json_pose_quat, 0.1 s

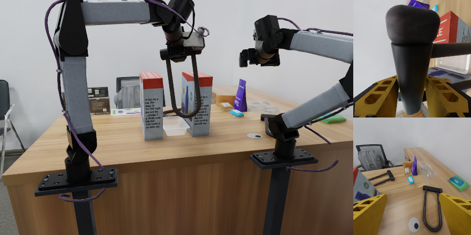R 257 -346 318, 90 -29 -33, -29 -95 5, 92. L 266 -20 361, 84 -33 -43, -46 -1 -89, 40. Camera -604 174 372, 93 -20 -30, -21 -98 0
{"right": {"position": [0.257, -0.346, 0.318], "rotation": [0.105, 0.809, -0.108, 0.568], "gripper": 0.092}, "left": {"position": [0.266, -0.020, 0.361], "rotation": [0.262, -0.536, 0.653, -0.466], "gripper": 0.040}}

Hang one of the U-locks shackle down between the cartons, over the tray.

{"right": {"gripper": 0.093}, "left": {"position": [0.309, -0.019, 0.340], "rotation": [0.327, -0.522, 0.641, -0.458], "gripper": 0.000}}
